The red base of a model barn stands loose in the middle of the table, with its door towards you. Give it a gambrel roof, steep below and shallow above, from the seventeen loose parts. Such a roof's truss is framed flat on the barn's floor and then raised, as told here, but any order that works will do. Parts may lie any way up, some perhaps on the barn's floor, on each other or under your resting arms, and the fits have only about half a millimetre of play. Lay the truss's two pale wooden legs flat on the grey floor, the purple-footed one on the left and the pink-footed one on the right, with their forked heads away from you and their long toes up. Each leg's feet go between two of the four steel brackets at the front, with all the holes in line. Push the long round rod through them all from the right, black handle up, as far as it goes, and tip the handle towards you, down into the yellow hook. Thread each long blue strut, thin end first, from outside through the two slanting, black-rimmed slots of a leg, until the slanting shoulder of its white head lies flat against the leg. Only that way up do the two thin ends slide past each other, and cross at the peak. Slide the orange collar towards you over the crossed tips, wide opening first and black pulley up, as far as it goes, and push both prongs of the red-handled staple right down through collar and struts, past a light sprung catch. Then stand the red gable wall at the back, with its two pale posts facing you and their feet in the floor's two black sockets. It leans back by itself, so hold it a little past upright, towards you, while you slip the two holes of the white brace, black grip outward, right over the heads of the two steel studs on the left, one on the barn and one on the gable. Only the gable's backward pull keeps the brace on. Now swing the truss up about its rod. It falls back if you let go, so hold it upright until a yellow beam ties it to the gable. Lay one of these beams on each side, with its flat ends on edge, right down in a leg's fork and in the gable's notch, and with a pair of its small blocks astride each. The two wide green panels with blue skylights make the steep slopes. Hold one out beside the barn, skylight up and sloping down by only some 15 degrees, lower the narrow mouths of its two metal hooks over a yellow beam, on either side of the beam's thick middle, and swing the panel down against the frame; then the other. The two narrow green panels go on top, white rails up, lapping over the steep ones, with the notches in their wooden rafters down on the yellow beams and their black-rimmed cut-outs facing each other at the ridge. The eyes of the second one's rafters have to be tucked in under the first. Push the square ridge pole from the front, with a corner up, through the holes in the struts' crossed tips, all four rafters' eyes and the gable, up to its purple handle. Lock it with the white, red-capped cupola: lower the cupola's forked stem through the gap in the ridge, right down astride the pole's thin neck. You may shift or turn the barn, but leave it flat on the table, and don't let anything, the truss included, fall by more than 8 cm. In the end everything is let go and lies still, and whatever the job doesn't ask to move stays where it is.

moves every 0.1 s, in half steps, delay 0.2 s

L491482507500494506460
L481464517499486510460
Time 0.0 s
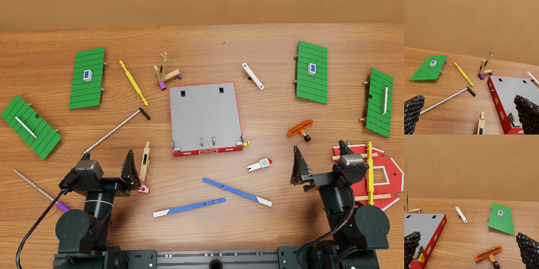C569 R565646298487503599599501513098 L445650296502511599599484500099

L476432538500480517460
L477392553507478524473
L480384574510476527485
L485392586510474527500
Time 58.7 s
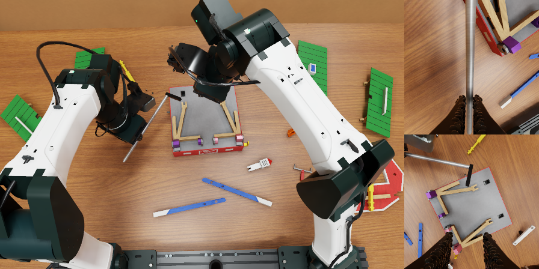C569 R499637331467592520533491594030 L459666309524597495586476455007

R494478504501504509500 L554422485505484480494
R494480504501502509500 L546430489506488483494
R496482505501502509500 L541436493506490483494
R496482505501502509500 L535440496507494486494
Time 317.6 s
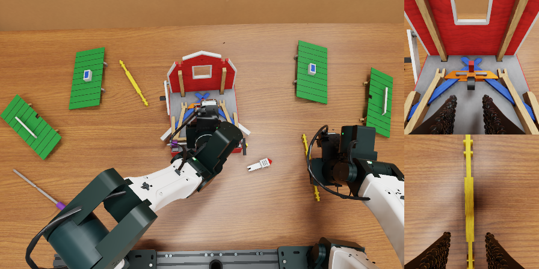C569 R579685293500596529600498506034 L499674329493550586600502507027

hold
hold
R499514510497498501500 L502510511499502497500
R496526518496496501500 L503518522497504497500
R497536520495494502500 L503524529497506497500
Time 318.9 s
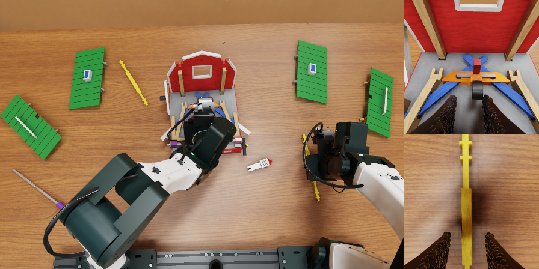C569 R579692296500596527600499507034 L498681334493552585600501508027

R494524506 L513484517
R495520502 L511484517
R496516501 L511482517
R495510502 L511486512
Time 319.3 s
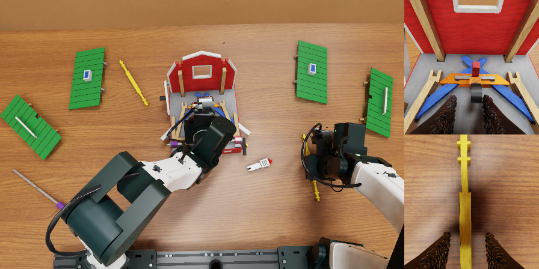C569 R579694297500596528600498507034 L498680335493551586600500508027

R495510502 L506492506
R495510502 L503496503
R496510501
R496506501
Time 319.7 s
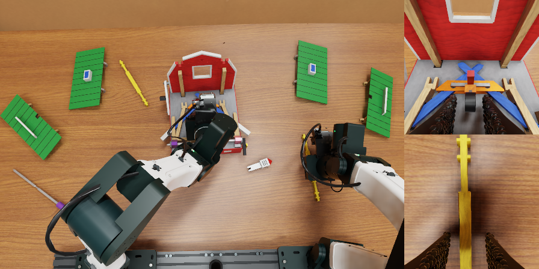C569 R579695297500596528600498507034 L499679336495550586600500506027

R496504501
hold
hold
hold
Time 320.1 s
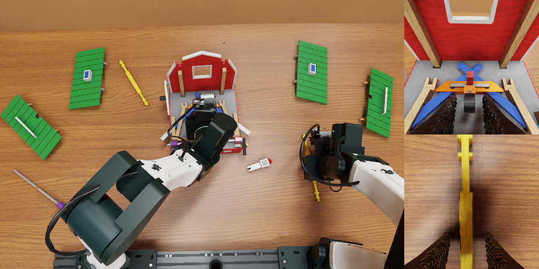C569 R579696297499596527600499508034 L500679337495550586600499506027

R500500500500500500466 L500498500500500500472
R500500500500500500466 L500498500500500500472
R502500501500500500489 L500498500500500500492
R502500501500500500490 L500500500500500500492
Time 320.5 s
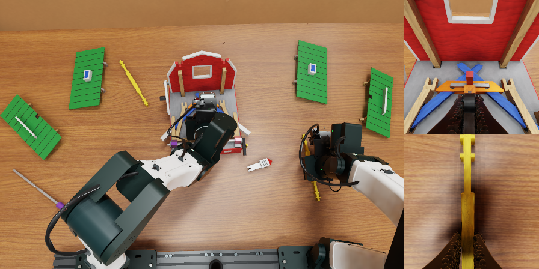C569 R579696297499596527600499508011 L500679337495550587600499506009

R500498500500500500490 L500500500500500500492
R500498500500500500490
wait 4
L500484494502500501492
L500468487506500502492
L500452481508498501492
L498438476511498500492
R501476504502502501490 L498436470513496500492
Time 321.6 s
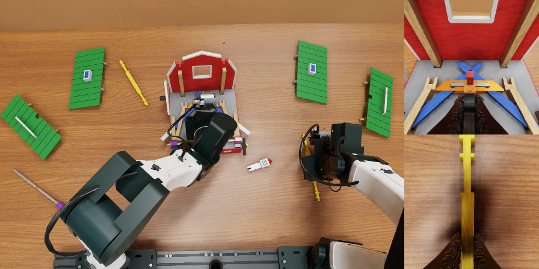C569 R579696297499596527600499508011 L499678336495550586600500506009

R502452507 L496442463513496500492
R497432533506504500490 L493452459510496501492
R492420565511506498490 L491458459508496501492
R489426573511506498490 L492466463508496501492
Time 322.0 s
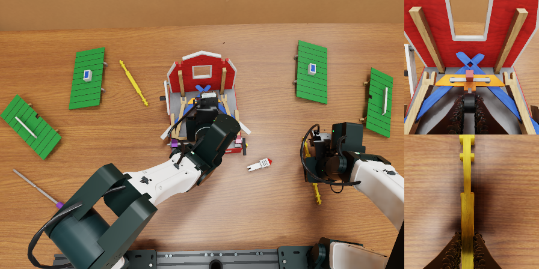C569 R578692295499598522600500508011 L500669333495546589600500506009

R484434571509506499490 L492472463509496499492
R478444569505506498490 L491474461509496499492
R473448571503506499490 L491474459509496499492
R483462553503506497490 L490482467507496498492
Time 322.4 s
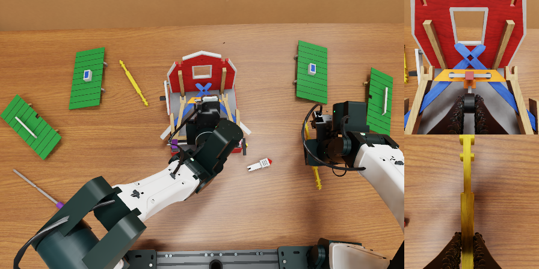C569 R574681306498597526600500507011 L500665329494543590600501506009

R481462553503506497490 L490484467505496498492
R474458555501506496490 L490486463505494498492
R465450568503506497490 L492482457507496498492
R476460555505506498490 L491488465505496498492
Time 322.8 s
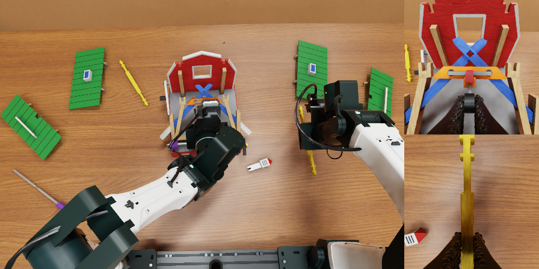C569 R569675314498597524600500507011 L501663325494541591600501506009

R474462550505506498490 L489490464505496498492
R466460548503506499490 L491492461505496498492
R453452560504504499490 L490492456507496498492
R466462548505504498490 L489494464505496498492
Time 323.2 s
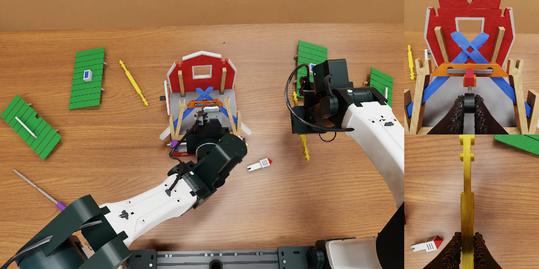C569 R563668321498597525600500506011 L501661322494539592600500506009

R463464544505506498490 L489498464505496498492
R458462540501506496490 L489498460505496498492
R446454551503506497490 L491500454507496498492
R462466542505506498490 L489500464505496498492
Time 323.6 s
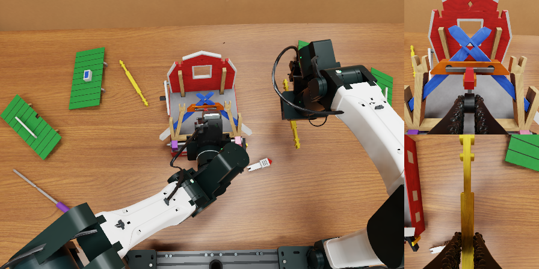C569 R556662327498597524600501506011 L501660318494537593600500506009

R459466539507506498490 L489504464
R453464532503506497490 L492506461503500499492
R437458539505506498490 L494510456
R455468533505506498490 L494510464
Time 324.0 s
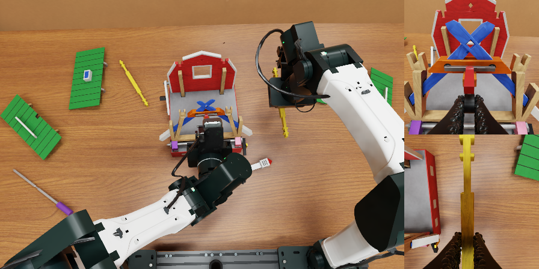C569 R547656332498597525600500505011 L502660314494535593600500507009

R454470528505508498490 L494508475
R449468524505508498490 L491506482
R431462527507506498490 L493506485
R450474521504506499490 L493506483
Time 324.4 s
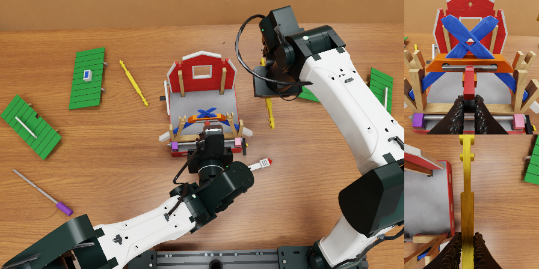C569 R536649336498597525600501505011 L502660311494534594600500507009

R450476516504506499490 L493506483
R452476511503506497490 L491506488
R444474510505504498490 L493504495
R448478509507504498490 L494502498
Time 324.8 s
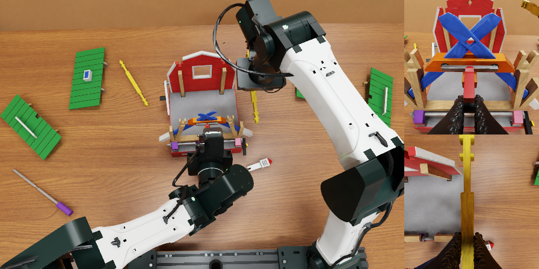C569 R526644336498597525600501505011 L501661309495535594600500506009

R461488508505504498490 L496500499
R473496505 L496500499
R477500505 L496500501
R482502504503502497490 L496500501
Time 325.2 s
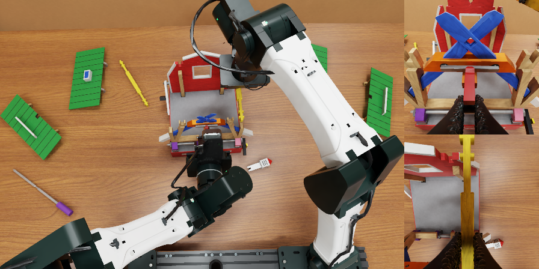C569 R519642336497597526600501505011 L501661309495535594600499506009

R483500505 L496500501
R487500506
R490508509503500497490
R494516511
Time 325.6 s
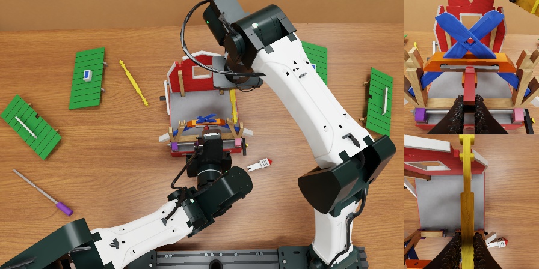C569 R516642335497596526600502505011 L501661309495535594600499506009

R496518511
R499518508
R500516506
R502512507
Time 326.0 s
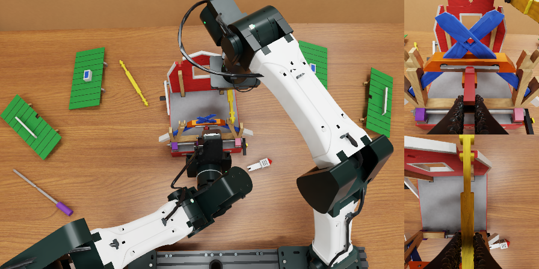C569 R515642335497596527600502505011 L501661309495535594600499506009

R502512507
R502512507
R502512507
R502510505
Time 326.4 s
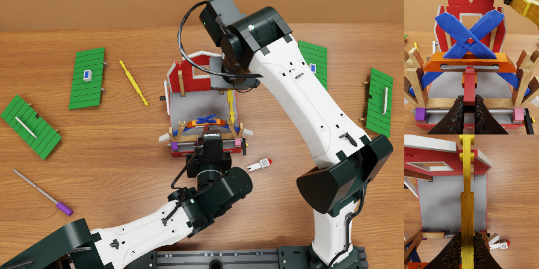C569 R515643335497596527600502505011 L501661309495535594600500506009

R501508503
R501506503
R499504502
hold
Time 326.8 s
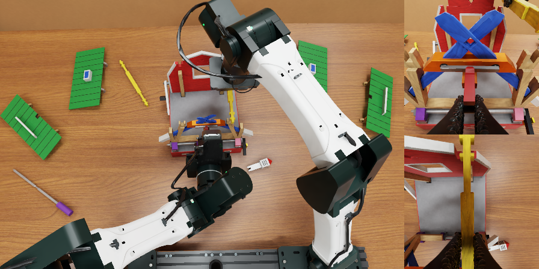C569 R516644336499596527600500505011 L501661309495535594600500506009

hold
hold
hold
hold
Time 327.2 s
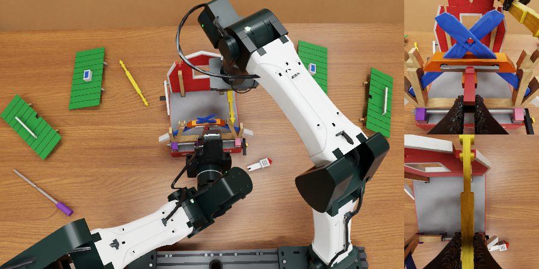C569 R516645336499596527600499505011 L501661309495535594600500506009

hold
hold
R500496500
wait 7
R497500501500498500490
R494504500
R494506500497498501490
R494508500
R496508501
R495508502
R496510501
R495512502
R496512501
R496514501
R496514499
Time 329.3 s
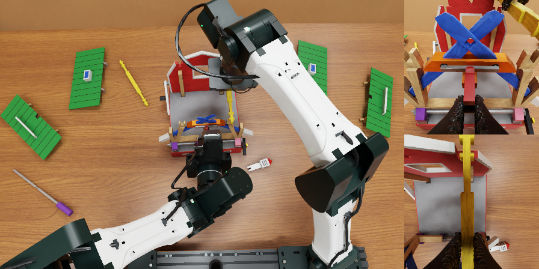C569 R515644336499596527600500505011 L501661309495535594600500506009

R497514497
R499514497
R497514497
R499514497
R499512497
R499508497
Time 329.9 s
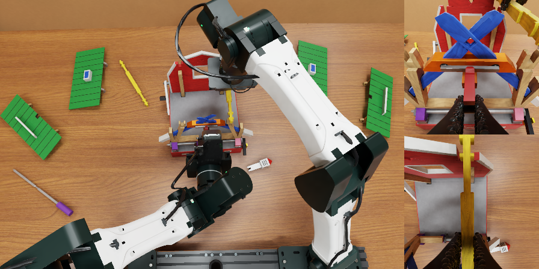C569 R515645336498596527600500505011 L501661309495535594600500506009

R501504498
hold
hold
hold
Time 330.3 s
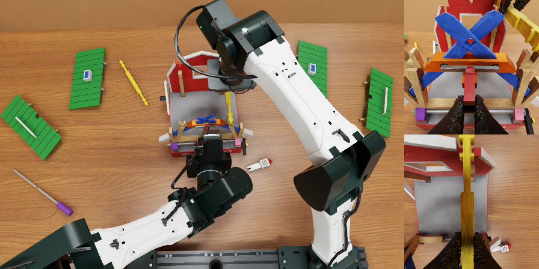C569 R515646336499597526600500505011 L501661309495535594600500506009

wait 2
R502498501503500499490
R502500501
R504498499
R504494499
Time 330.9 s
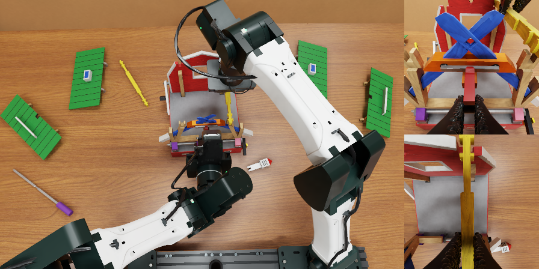C569 R515647336499597526600500505011 L501661309495535594600500506009

R504494499
R504494499503500499490
R503492499
R503488499
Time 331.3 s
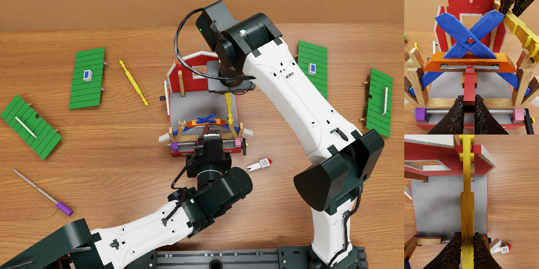C569 R515648336499597525600499505011 L501661309495535594600500506009

R503488499
R503486499
R503484499
R503484499
R502482501
R502480501
R502478501
R501476503
R501476503
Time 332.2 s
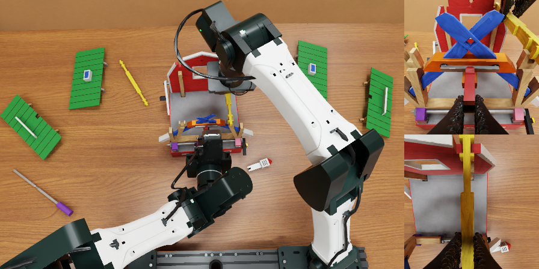C569 R515648336500597525600499505011 L501661309495535594600500506009

R501476504
R501478503
R501482504503498499490
R499490502501498498490
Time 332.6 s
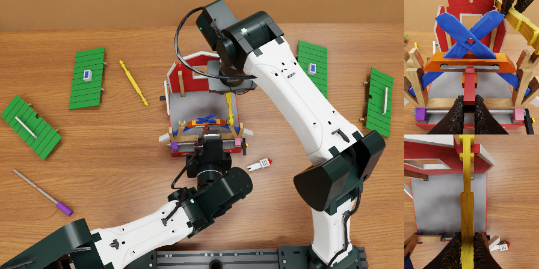C569 R515646335499597525600499506011 L501661309495535594600500506009

R499492504
R499498504
R498500506
R498502506
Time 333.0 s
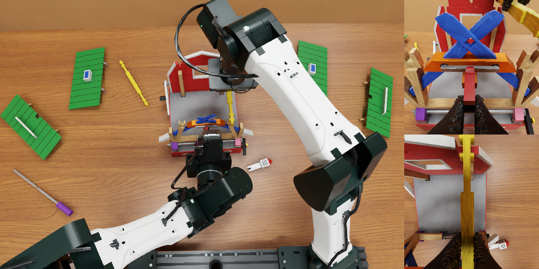C569 R515644335499597526600499506011 L501661309495535594600500506009

R499502504
hold
hold
hold
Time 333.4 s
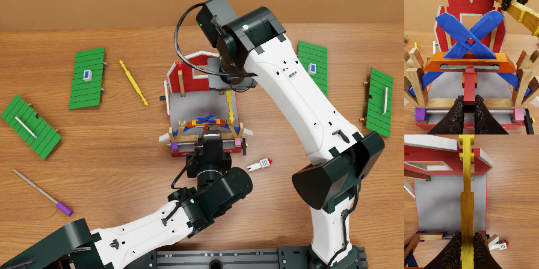C569 R515645336499597525600499506011 L501661309495535594600500506009

hold
hold
hold
R500502500
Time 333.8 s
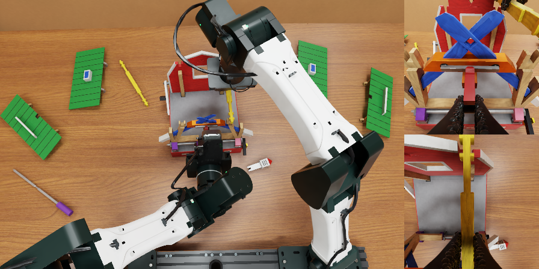C569 R515644336500597526600499506011 L501661309495535594600500506009

R500504500
R499504502
R500508500
R499508502
R500512500
R500512500
R501514498
R501512498
R503512499
R503512499
